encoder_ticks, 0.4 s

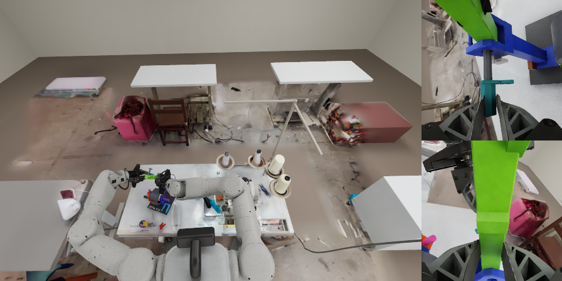R joints 4 -92 -27 -80 79 12 -23, 504 286 230, 57 70 -43, 80 -34 50, 20. L joints 11 -24 4 -61 -11 -44 -38, 551 346 194, 46 -58 -67, -66 27 -70, 15. Camera -71 -56 1216, 66 -2 -75, -5 -100 -2
2091,999,1741,1138,2948,2182,1792,20,2169,1773,2097,1352,1927,1545,1615,15

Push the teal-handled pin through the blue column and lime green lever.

2090,998,1742,1137,2949,2182,1789,6,2166,1785,2098,1320,1934,1572,1614,0
